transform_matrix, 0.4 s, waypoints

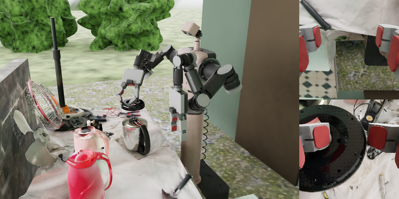R 495 -67 249, 46 53 -72, 75 -66 -1, 39. L 331 430 216, -3 2 -100, -3 -100 -2, 105. Camera 959 1676 930, -33 -88 -34, -94 35 0
right matrix: 0.476 0.750 0.459 0.495 0.534 -0.661 0.527 -0.067 0.698 -0.006 -0.716 0.249; gripper: 0.039
left matrix: 0.999 -0.028 -0.033 0.331 -0.027 -0.999 0.018 0.430 -0.034 -0.017 -0.999 0.216; gripper: 0.105

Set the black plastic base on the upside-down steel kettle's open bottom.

right matrix: 0.458 0.761 0.459 0.501 0.541 -0.648 0.535 -0.044 0.705 0.003 -0.709 0.288; gripper: 0.019
left matrix: 0.999 -0.030 -0.035 0.331 -0.029 -0.999 0.018 0.430 -0.035 -0.016 -0.999 0.216; gripper: 0.106
